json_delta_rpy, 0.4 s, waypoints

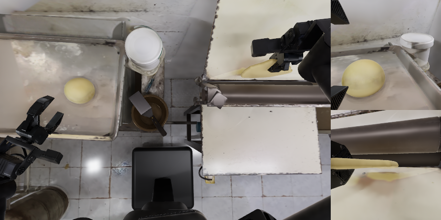R 547 -429 256, -1 -20 -98, 100 0 -1, 11. L 404 397 261, 84 -31 -46, -43 16 -89, 103. Camera 302 7 931, 11 -2 -99, 0 -100 2

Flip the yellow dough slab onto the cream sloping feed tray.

{"right": {"position": {"x": 16.0, "y": 0.1, "z": -28.7}, "rotation": {"roll": -1.2, "pitch": 6.9, "yaw": -0.4}, "grip": 0.08}, "left": {"position": {"x": 0.0, "y": 0.0, "z": -0.2}, "rotation": {"roll": -0.3, "pitch": -0.3, "yaw": -0.4}}}
